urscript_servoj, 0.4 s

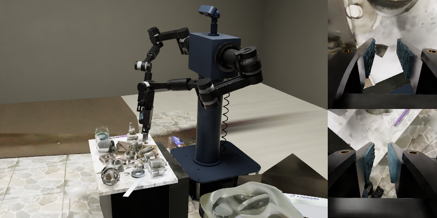R joints -22 37 -107 69 57 22, 397 -174 95, 24 26 -94, 59 -80 -7, 18. L joints 21 106 -39 111 -72 153, 427 -23 30, 11 -6 -99, -50 -86 0, 31. Camera 951 1737 894, -32 -88 -34, -94 34 0
servoj([-0.3757, 0.6496, -1.8675, 1.2019, 0.9997, 0.3793]) # right
rq_move(201) # right
servoj([0.3711, 1.8513, -0.6777, 1.9407, -1.2487, 2.6630]) # left
rq_move(162) # left

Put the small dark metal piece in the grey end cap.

rq_move(199) # right
servoj([0.3753, 1.8462, -0.6813, 1.9468, -1.2461, 2.6640]) # left
rq_move(159) # left
